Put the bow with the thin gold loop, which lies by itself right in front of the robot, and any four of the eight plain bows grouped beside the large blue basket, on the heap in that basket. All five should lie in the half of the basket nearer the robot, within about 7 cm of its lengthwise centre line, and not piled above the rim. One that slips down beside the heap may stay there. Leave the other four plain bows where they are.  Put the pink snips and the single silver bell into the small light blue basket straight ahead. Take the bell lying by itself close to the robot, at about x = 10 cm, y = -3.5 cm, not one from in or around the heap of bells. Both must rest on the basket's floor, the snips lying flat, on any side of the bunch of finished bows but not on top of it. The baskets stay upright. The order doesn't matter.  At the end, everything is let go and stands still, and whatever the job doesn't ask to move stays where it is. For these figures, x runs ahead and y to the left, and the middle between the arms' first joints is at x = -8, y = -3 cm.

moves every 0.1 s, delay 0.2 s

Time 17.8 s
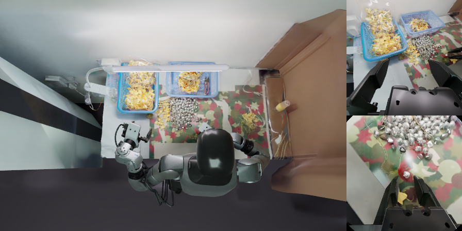C577 R536777288456581538565501576029e595735257 L466735290535558573592496460082e465733228

R498503500
R500503499499499499472
R500503498499499499472
R502503499500500498486
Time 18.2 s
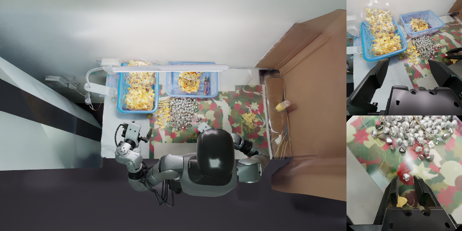C577 R534778289454580538565501576015e595736257 L466735290535558573592496460082e465733228

R502502499500500498490
R502502499499500498490
R501502498499500498490
R502495500
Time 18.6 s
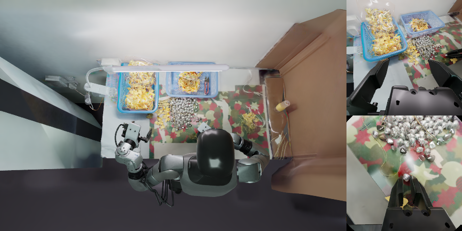C577 R534778289454580538565501576012e594736257 L466735290535558573592496460082e465733228

R502488500500500500490
R503473510503503502490
R501460522506507506490
R504456534509512508490
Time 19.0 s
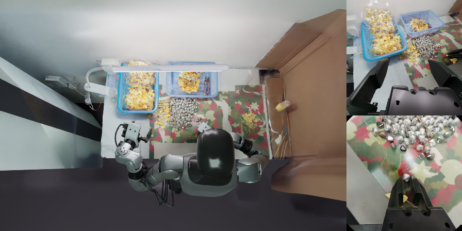C577 R536775289455581538565500576012e594735258 L466735290535558573592496460082e465733228

R506457541510515509490
R507459545511517509490
R507460545510517510490
R505469535508513508490
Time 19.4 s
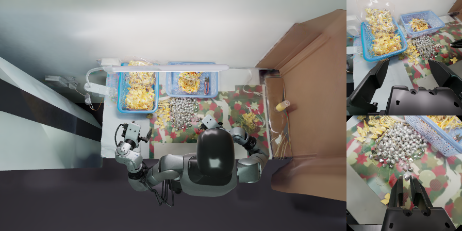C577 R537763300456574551574499567012e594734261 L466735290535558573592496460082e465733228

R504477526506510506490
R502486515503506504490
R501491508502504503490
R500494505502502502490
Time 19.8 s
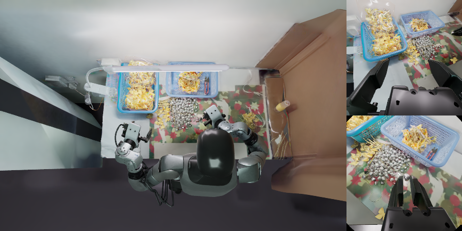C577 R539754311458566562583500556012e593733264 L466735290535558573592496460082e465733228

R500494504
R500495504
R499495503
R500497503
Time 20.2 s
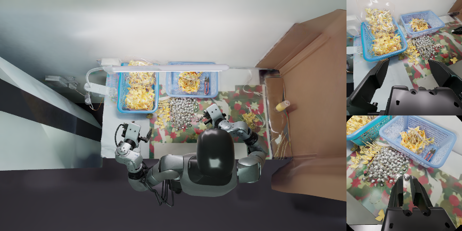C577 R539753311458566563584501555012e593733264 L466735290535558573592496460082e465733228

R500497502
R500498501
hold
hold
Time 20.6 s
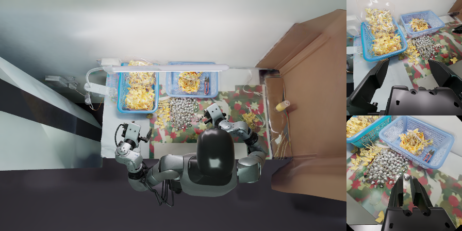C577 R539752312458565564584501554012e593733264 L466735290535558573592496460082e465733228

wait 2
R500500507499503499490
R500501513499506499490
R502503525497512499490
R503505533496517498490
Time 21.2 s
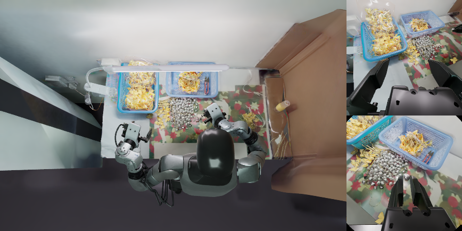C577 R539752314460564566586500552012e591733266 L466735290535558573592496460082e465733228

R503505539495520498490
R505507540494521498490
R506510540494521498490
R506510541495522497490
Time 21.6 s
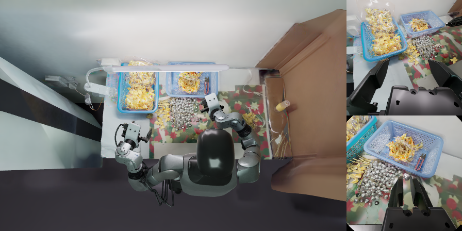C577 R538752325472567569593502536012e584732272 L466735290535558573592496460082e465733228

R505519538495518497490
R504526533494513497490
R503527526494508497490
R500525517495505498490
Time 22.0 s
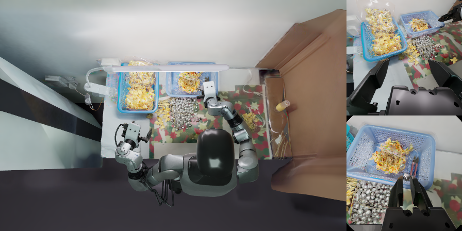C577 R539756339489572569599502513012e575728279 L466735290535558573592496460082e465733228

R500523511496503498490
R500520507497502499490
R499515506498501499490
R498512505498501499490
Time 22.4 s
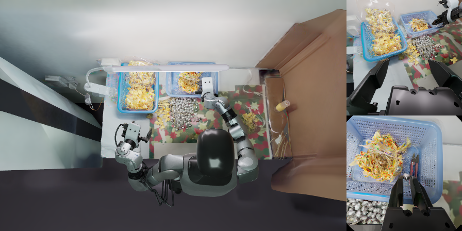C577 R539766345496577564600501505012e569724282 L466735290535558573592496460082e465733228

R498508505
R499506504
R499506504500499499490
R497505504499499499490
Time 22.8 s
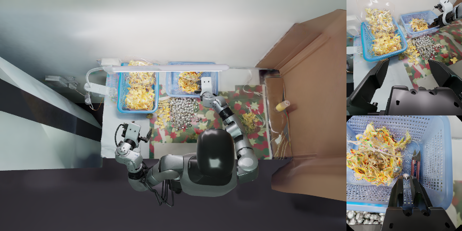C577 R540770346497579562600501503012e566723283 L466735290535558573592496460082e465733228

R498506504
R499505502
R499501502
R497498502
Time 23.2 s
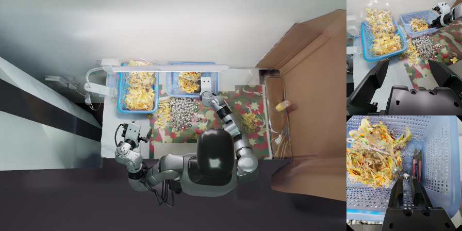C577 R539773346498580560600501502012e564722284 L466735290535558573592496460082e465733228

R497498501
R497497502
R497497502
R498497501
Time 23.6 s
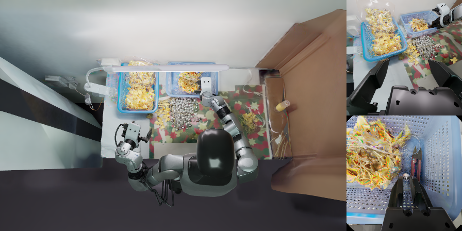C577 R539773346498580560600501502012e564722284 L466735290535558573592496460082e465733228

hold
hold
hold
hold
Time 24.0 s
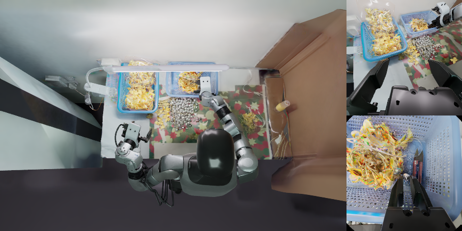C577 R538772347497579561600501504012e564721284 L466735290535558573592496460082e465733228

hold
R501501500499500500514
R500501500499500500512
R501501500499501500508
R498499500
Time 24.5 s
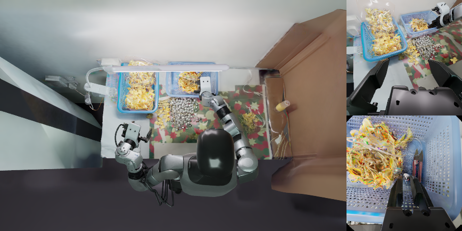C577 R539772347498579561600500504018e564721284 L466735290535558573592496460082e465733228

R497499500
R497498501
R498493501502500500500
R500489500
